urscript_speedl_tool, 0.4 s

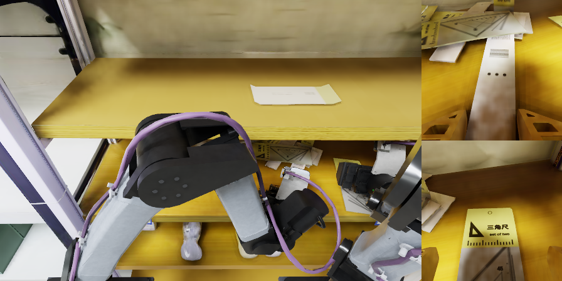R 381 463 418, 18 43 89, 98 1 -21, 84. L 192 514 393, 36 36 86, 92 2 -39, 36. Camera 526, -1 65 76, 100 1 0

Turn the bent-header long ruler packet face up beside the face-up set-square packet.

speedl(in_tool([0.000, 0.000, 0.000, 0.00, 0.00, 0.00]), a=5) # right
rq_move(23) # right
speedl(in_tool([-0.003, 0.000, -0.008, 0.00, 0.00, 0.00]), a=5) # left
rq_move(186) # left
